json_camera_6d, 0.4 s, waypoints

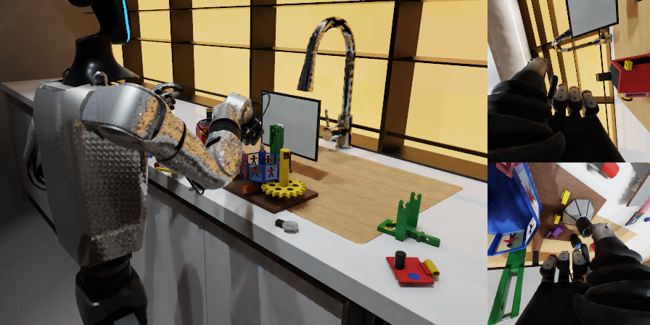R -30 -38 998, -43 73 53, -50 30 -82, 32, tips -7 -73 142, -6 -119 144, 3 -82 91, 19 -84 92, 32 -91 85. L -166 -181 1048, 92 -27 -26, 9 -52 85, 25, tips -2 83 138, -2 122 140, 6 89 85, 19 95 84, 32 100 78. Camera 378, 0 -94 -33
{"right": {"position": [-0.030, -0.038, 0.998], "rotation": [0.753, 0.614, -0.236, -0.497, 0.296, -0.816], "gripper": 0.032, "thumb": [-0.007, -0.073, 0.142], "index": [-0.006, -0.119, 0.144], "middle": [0.003, -0.082, 0.091], "ring": [0.019, -0.084, 0.092], "little": [0.032, -0.091, 0.085]}, "left": {"position": [-0.166, -0.181, 1.048], "rotation": [0.369, 0.812, 0.453, 0.091, -0.516, 0.851], "gripper": 0.025, "thumb": [-0.002, 0.083, 0.138], "index": [-0.002, 0.122, 0.140], "middle": [0.006, 0.089, 0.085], "ring": [0.019, 0.095, 0.084], "little": [0.032, 0.100, 0.078]}}

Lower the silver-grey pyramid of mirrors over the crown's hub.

{"right": {"position": [-0.037, -0.018, 1.009], "rotation": [0.751, 0.612, -0.247, -0.503, 0.289, -0.814], "gripper": 0.036, "thumb": [-0.007, -0.073, 0.142], "index": [-0.005, -0.119, 0.144], "middle": [0.003, -0.082, 0.091], "ring": [0.019, -0.084, 0.092], "little": [0.032, -0.091, 0.085]}, "left": {"position": [-0.166, -0.181, 1.048], "rotation": [0.369, 0.812, 0.453, 0.091, -0.516, 0.852], "gripper": 0.027, "thumb": [-0.002, 0.084, 0.137], "index": [-0.002, 0.121, 0.139], "middle": [0.006, 0.089, 0.085], "ring": [0.019, 0.095, 0.084], "little": [0.032, 0.100, 0.078]}}
